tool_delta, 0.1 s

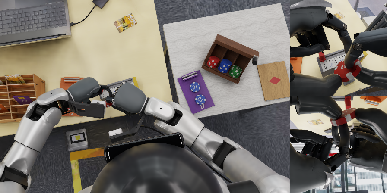R -118 1083 159, -65 73 22, -60 -66 44, 6, tips 49 120 92, 41 130 117, 16 103 60, 2 115 66, -20 114 63. L -134 1083 162, 54 78 -32, -56 5 -83, 33, tips 57 -116 105, 46 -158 112, 21 -111 51, 1 -118 56, -19 -119 55. Camera 1260, 0 99 16, 100 0 0

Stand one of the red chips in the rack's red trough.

R501502499500500499494i500500500 L500500500500500500482t500500500i500500500
